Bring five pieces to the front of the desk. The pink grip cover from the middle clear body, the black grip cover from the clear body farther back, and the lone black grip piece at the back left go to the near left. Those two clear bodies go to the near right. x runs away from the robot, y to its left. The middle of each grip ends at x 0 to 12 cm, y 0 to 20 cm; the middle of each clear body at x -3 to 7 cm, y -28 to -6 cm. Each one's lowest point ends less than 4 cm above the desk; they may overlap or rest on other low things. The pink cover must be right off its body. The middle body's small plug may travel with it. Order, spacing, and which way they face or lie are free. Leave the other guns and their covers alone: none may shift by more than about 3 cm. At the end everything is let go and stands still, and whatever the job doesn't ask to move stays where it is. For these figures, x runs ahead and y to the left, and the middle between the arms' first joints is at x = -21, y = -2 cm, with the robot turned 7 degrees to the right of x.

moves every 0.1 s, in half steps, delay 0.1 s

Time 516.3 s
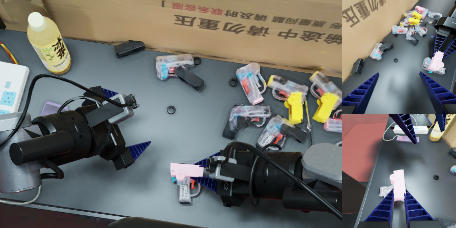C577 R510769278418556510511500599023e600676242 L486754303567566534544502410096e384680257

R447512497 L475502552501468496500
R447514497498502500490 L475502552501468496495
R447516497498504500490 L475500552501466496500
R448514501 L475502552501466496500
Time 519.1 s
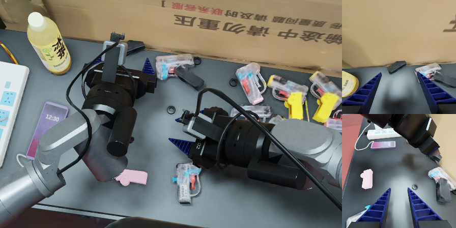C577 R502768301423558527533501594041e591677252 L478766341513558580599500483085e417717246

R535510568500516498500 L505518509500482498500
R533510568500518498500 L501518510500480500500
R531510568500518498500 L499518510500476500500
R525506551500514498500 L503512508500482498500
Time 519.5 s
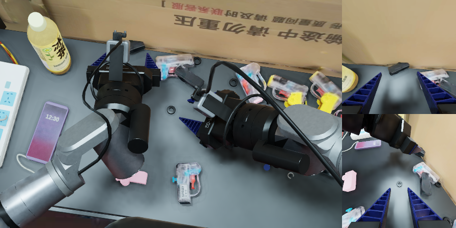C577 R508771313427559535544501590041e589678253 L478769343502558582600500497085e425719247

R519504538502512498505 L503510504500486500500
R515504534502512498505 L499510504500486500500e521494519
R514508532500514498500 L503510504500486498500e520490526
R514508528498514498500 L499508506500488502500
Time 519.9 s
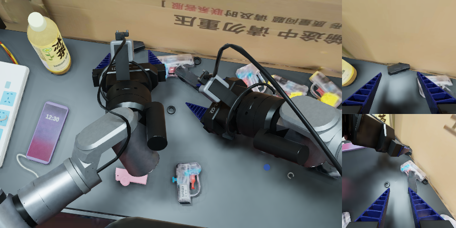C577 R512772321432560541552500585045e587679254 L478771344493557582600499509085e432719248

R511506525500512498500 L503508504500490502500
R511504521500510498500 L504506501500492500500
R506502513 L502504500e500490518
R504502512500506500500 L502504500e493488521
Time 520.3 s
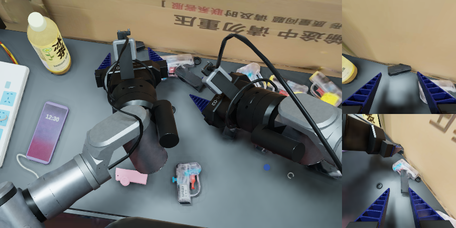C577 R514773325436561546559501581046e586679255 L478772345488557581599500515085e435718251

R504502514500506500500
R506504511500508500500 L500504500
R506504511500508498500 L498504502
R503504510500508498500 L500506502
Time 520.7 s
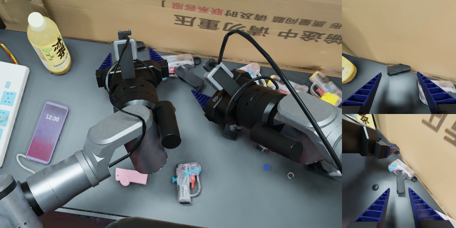C577 R516774328439562550563500578046e586680255 L478773345487557581599501515085e434716254

R501502506 L502504500e494490517
R501500504 L502504500e493490519
hold
hold
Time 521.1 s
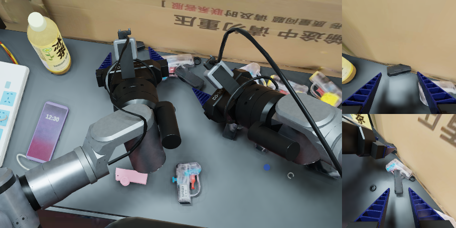C577 R516774328440562551564500577046e585680255 L478773346487557581599500515085e434715256

hold
hold
R494516503500496502500 L497516506
R490530503500494502500 L494528513
R493536505500494500500 L496534515
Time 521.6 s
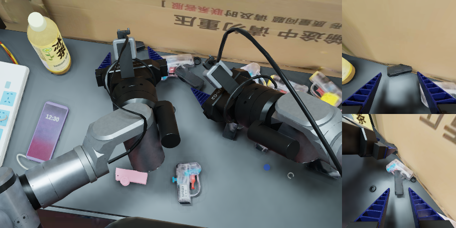C577 R515776329438561549563500578046e584682255 L478775347487557581599500516085e434715256

R493532507500494498500 L498532514
R495526509 L500526512e510490517
R497524506 L501520510e508490517
R500514502500500500462 L501508508500502500465
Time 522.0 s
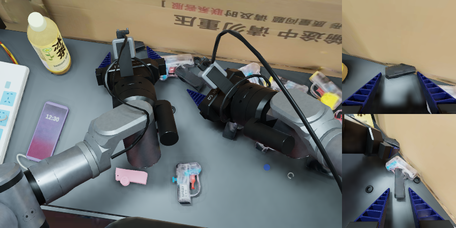C577 R513782330437562547560500580046e579687256 L477782350487557581599500516085e437714258

R500504500500500500462 L500504502500502500465
R502500502500500500475 L502500502500502500477
R502500502502500498488 L502500500500500500483
R502476502502500498488 L504478485500500500483
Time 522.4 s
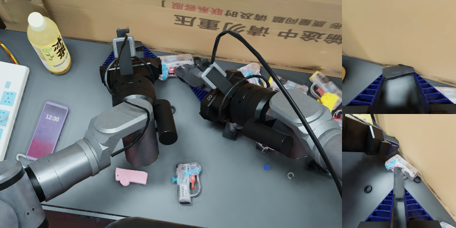C577 R513782330437561547560501580021e578687256 L477782350488557581599500515067e436713259

R500452500500500500488 L506456473500500500483e468496502
R472434473 L512442440e458502492
R443432439 L519434415
R450460446 L520464439
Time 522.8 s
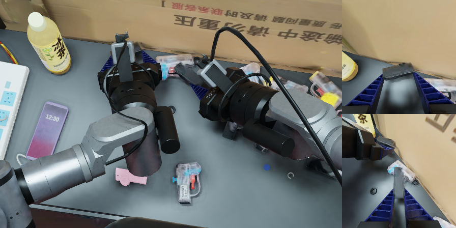C577 R511773327438562549562500579021e583681257 L477773342486557581599501516067e431714258

R479486479 L509490481
hold
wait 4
R488490484500494500490 L487488476500508500490
R477484465500488500490 L475478451500514500490
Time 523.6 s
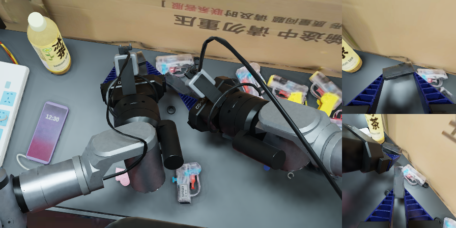C577 R506770322437562547560500580021e585677257 L479769336489557581599500514067e428715255

R470492458500484500490 L474490441500518500490
R473504461500484500490 L483500446500520498490
R475508461500486500490 L481510446498518498490
R472510459500486500490 L481510448498518500490
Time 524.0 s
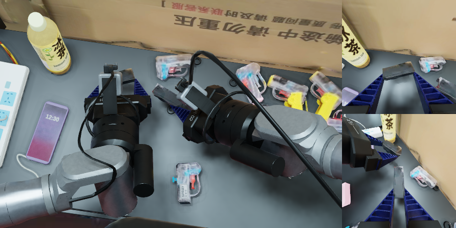C577 R501769315433562541552500586021e586676257 L473768326498557582600500502067e413713250

R469514454500484500490 L478514440500520500490
R467516450500482500490 L475514435500522498490
R467516448498482500490 L472518429498524498490
R477510465498488500490 L484510456498516498490
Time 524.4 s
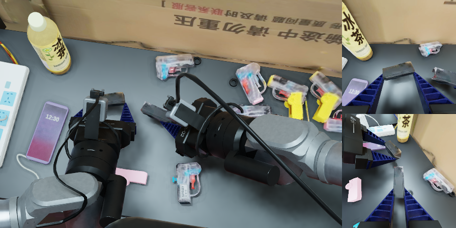C577 R495771306429562533542499591021e585677257 L468770314510557582599500487067e401710244

R480508470500490500490 L486512459498512500490
R477510467500486500490 L486508455500516498490
R472512459498484500490 L476516445498518500490
R475514461500486500490 L477514447498518500490
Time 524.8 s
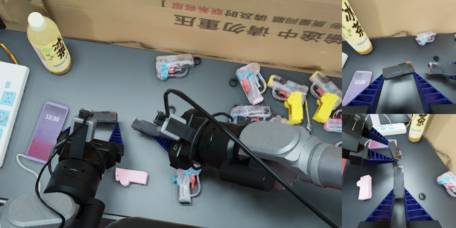C577 R491773299426562526533500594021e583679258 L464772305519557580597500476067e391704239

R477518467502486500490 L479514446498518498490
R477524465500486500490 L477514447498518500490e463470467
R482532472498492500490 L479516446498516500490e469474466
R487536478 L477516447498514498490
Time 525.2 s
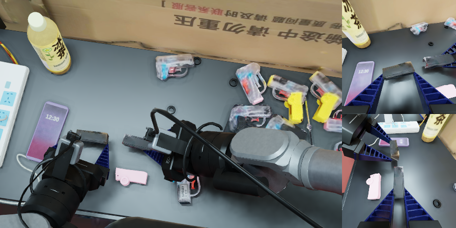C577 R486777292424562519524500597021e580681258 L459774295530557577593500464067e384698233

R492532483 L478526455498508500490
R492524489 L479536461
R495512497500500500516 L488536469
R498504498500500500516 L493534477
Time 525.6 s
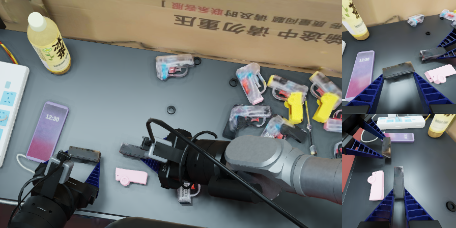C577 R485782289424562518524500597022e579686256 L455778287533557575591501460067e381695228

R516476496500500500513 L498520488498500500514
R529450492 L501508494498500498513
R533444493 L502502498500500498510
R522444529502512502509 L494466487
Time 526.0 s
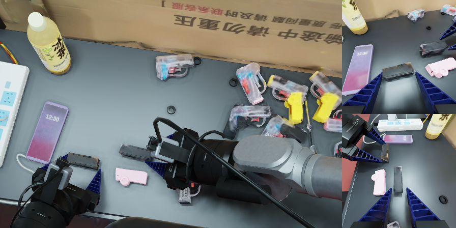C577 R489776288424562519524500597036e583681256 L454782285533557575591500460078e381695227

R520442570502524502509 L487432478
R514454573502526502514 L488422473
R510474555502524502510 L493430475
R504490532500518502506 L495448480
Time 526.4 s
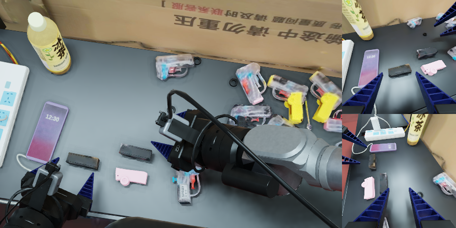C577 R493767300427561531539499592050e586675257 L451769281533557575591500460078e376688226

R507500535500522500510 L499476490
R510508545500528500509 L501494496
R508512547500528502514
R513514551500530502510
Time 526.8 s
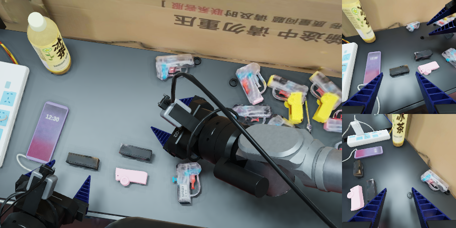C577 R495766309434561544554499584063e586677256 L451764280533557575591500459078e374684226

R513514551500530502515
R510512545500530502510e488544485
R510512543500530502514e486544484
R510512541500532502510
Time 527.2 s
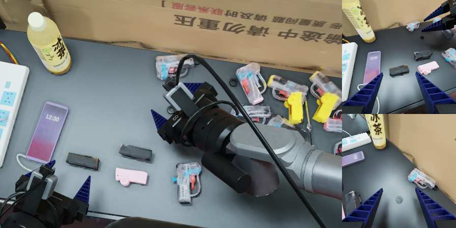C577 R497769319444560557571498571080e583684254 L451764279533557575591500460078e374684226

R509510539500530502514
R507512535500530502510
R509512535500530502513
R508510531500530502508
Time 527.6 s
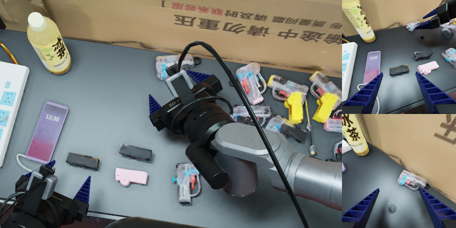C577 R499771327457559568584499554097e578691253 L451764279533557575591500460078e374684226

R510510529500530500505
R507510525500530502500
R504506514500518502500e477526491
R506506511500518500500
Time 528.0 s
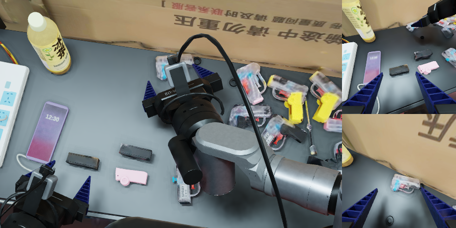C577 R501772333472558576594500535103e571697252 L451764279533557575591500460078e374684226

R508508515500524500500
R499506510500516502500
R505506509500516500500
R507506509500520500500
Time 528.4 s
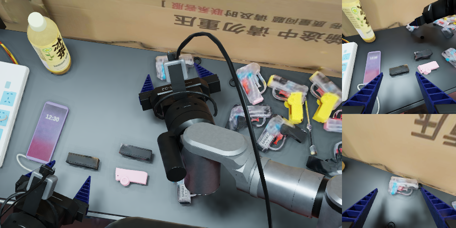C577 R502773336483558580598499522103e565701252 L451764279533557575591500460078e374684226

R499504508500520502500
R505506507500520500500
R505506509500520500500
R503506508500512500500
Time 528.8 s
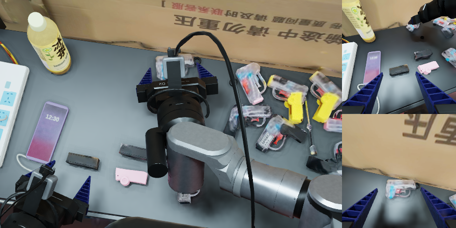C577 R502773337492558581600500510103e560703252 L451764279533557575591500460078e374684226

R503504506
R504504501
hold
hold
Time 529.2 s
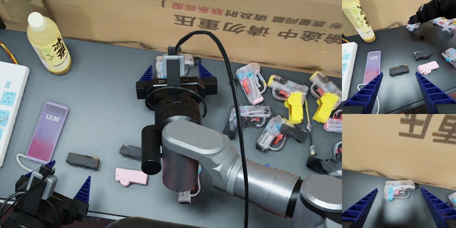C577 R503774338495558582600500506103e557704252 L451764279533557575591500460078e374684226

hold
R499516508500504500500
R502530514500506500500
R504536516500506500500
R508536517
R504528514
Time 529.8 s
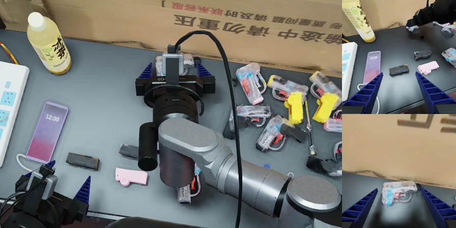C577 R502779341497557582600500503103e552705251 L451764279533557575591500460078e374684226

R506522511
R501510506500502500465
R500502502500502500465
R500498502500500500477
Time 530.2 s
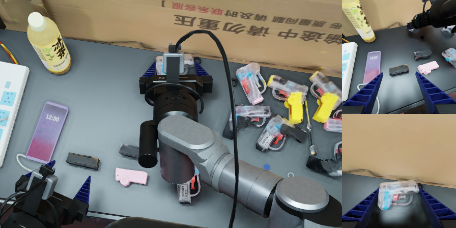C577 R503783342498558582600500502087e549705251 L451764279533557575591500460078e374684226

R500498502500500500485
R500476488500500500485
R500456474500500500485
R506442441
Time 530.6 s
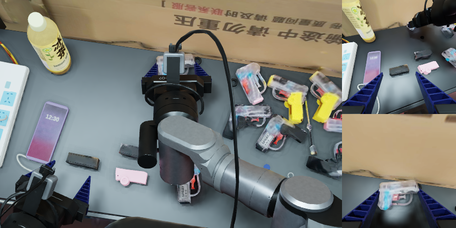C577 R504780341499557582600499502084e552705251 L451764279533557575591500460078e374684226

R512438412e578496483
R506464437
R491490477
R497502496
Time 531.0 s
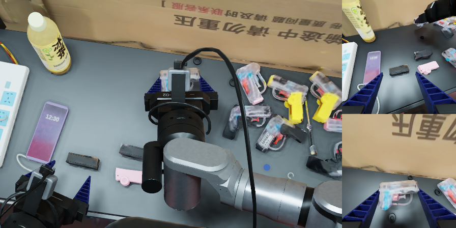C577 R505770330498557582600500502084e563704249 L451764279533557575591500460078e374684226

R500502498
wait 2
R515488474500498500490
R528476452500494500490
R519484463
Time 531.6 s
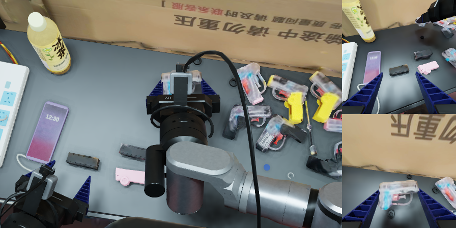C577 R508769327498557582600500503084e566704248 L451764279533557575591500460078e374684226

R512494466
R518498457500494500490
R529506448500492500490
R527508448500492500490
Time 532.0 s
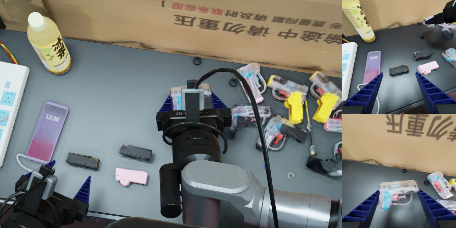C577 R512767319495557582600500507084e574703244 L451764279533557575591500460078e374684226

R525510446498494500490
R525508448498494500490e540504454
R526508450500492500490e540502452
R527508448500494502490
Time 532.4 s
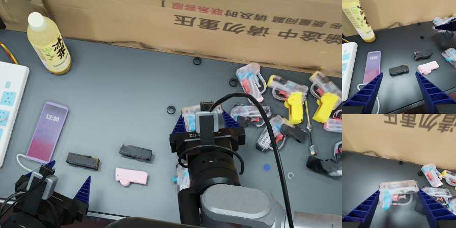C577 R518769309491557582599499512084e583703237 L451764279533557575591500460078e374684226

R527508448498494502490
R525510448498492500490
R526508450500492500490
R525508446500494500490
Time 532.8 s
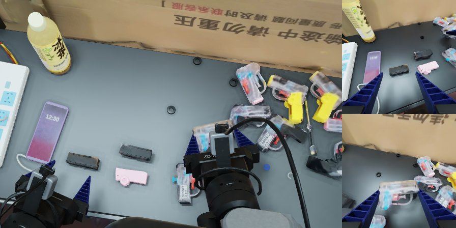C577 R524770299487557581599500516084e591701229 L451764279533557575591500460078e374684226

R527508446498494500490
R527510448498492500490
R528508450500492500490e531484449
R527510446498494500490e527484448
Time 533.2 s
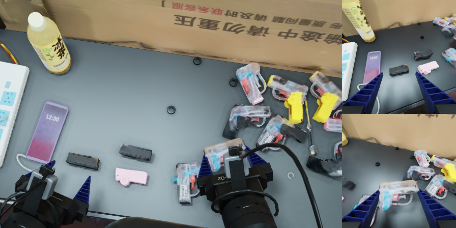C577 R530772289483557580598500521084e597697222 L451764279533557575591500460078e374684226

R528516450498496500490
R526520454
R521536463
R516544472
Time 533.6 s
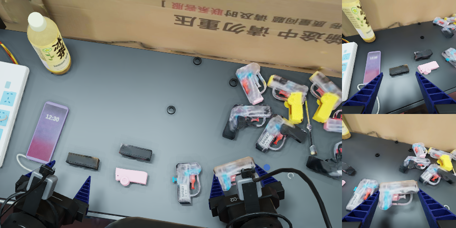C577 R535775280480557580597500524084e601695213 L451764279533557575591500460078e374684226

R511540480
R508536483
R505520491500498500521
R501506496500498500521
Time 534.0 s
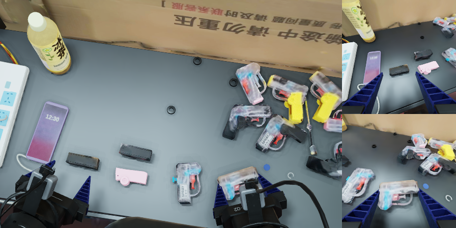C577 R537782276480557580597500524085e601696210 L451764279533557575591500460078e374684226

R503462494500500500516
R504426487
R517410490e539442477
R529412494e543428474
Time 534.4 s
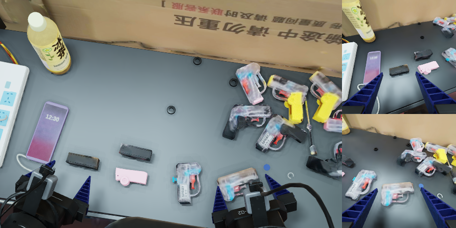C577 R538773274480558579597500524103e604692209 L451764279533557575591500460078e374684226

R524448497
R502482500
hold
hold
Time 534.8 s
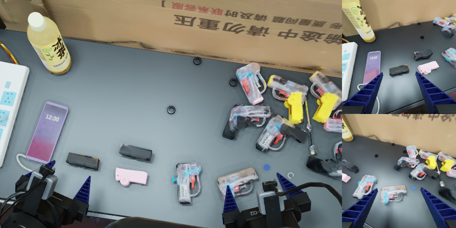C577 R542765274480557579597500524103e608684206 L451764279533557575591500460078e374684226

hold
hold
hold
hold
